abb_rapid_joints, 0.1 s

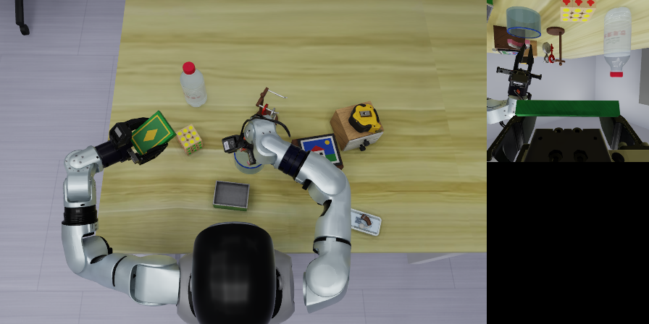R joints -81 -22 70 21 4 44 69, 342 0 87, 18 20 -96, -93 -27 -23, 10. L joints -19 60 8 1 -43 32 -63, 321 207 191, 58 -77 -26, 80 60 0, 71. Camera -32 7 975, 35 0 -94, 4 -100 2
T_ROB_R: MoveAbsJ [-80.7,-21.7,70.5,20.7,3.7,44.2,68.8], vmax, fine, tool0;
T_ROB_R: g_MoveTo 10.3;
T_ROB_L: MoveAbsJ [-18.7,59.7,7.6,1.2,-43.5,31.7,-63.2], vmax, fine, tool0;
T_ROB_L: g_MoveTo 70.8;

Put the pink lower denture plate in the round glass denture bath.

T_ROB_R: MoveAbsJ [-80.1,-18.7,68.2,27.4,4.7,51.3,66.6], vmax, fine, tool0;
T_ROB_R: g_MoveTo 0.0;
T_ROB_L: g_MoveTo 55.1;
